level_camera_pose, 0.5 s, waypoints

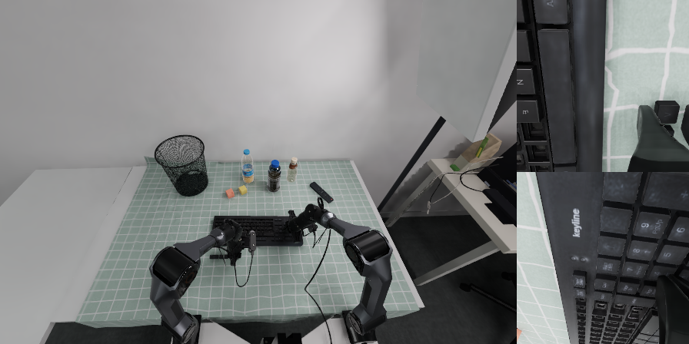R 122 879 431, -42 90 11, 9 17 -98, 0. L -101 892 331, -1 100 -2, 0 -2 -100, 25. Camera 918, 0 74 67, 100 0 0
R530720358458590511509517402000 L475723333499600498500498400025

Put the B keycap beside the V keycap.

R534726354462592506511511401000 L478714351498600497499497400025
